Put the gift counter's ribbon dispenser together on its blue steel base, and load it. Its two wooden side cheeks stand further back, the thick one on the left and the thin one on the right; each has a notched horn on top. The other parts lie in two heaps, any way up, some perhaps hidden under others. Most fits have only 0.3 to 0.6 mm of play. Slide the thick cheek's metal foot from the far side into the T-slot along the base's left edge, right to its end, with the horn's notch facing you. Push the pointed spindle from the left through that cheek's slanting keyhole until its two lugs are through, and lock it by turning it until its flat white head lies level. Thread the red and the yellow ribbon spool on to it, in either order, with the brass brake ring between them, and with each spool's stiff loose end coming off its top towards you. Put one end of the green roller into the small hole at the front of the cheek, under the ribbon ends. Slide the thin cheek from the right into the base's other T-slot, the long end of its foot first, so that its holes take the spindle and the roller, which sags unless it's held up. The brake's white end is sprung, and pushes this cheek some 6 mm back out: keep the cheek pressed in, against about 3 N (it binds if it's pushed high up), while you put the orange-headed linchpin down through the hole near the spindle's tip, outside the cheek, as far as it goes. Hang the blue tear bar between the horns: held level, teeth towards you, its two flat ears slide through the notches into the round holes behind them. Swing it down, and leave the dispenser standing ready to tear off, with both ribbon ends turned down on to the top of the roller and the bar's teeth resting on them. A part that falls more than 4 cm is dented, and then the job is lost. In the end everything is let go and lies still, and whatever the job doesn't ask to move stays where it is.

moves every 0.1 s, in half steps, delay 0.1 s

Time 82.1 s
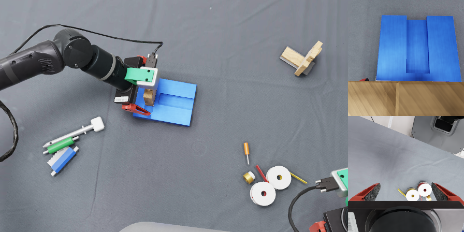C576 R577685242498599490402495478098 L489721318560579485478498402097

L496504486
L496504488
L496506488
L496506488
L496504488
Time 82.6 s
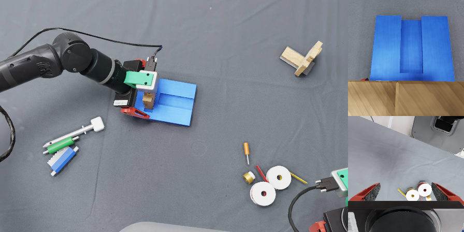C576 R577685242498599490402495478098 L489721316560579485478498402097

L497504490
L497504492
L499504490
L499506490
L497506490
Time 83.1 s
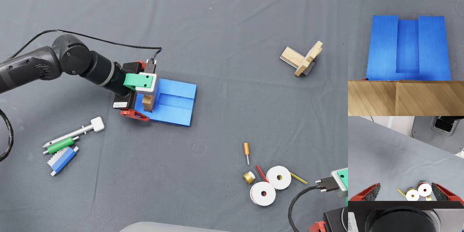C576 R577685242498599490402495478098 L488721315560579485478498402097

L497504490
L496504488
L498504488
L499504490
L499504490
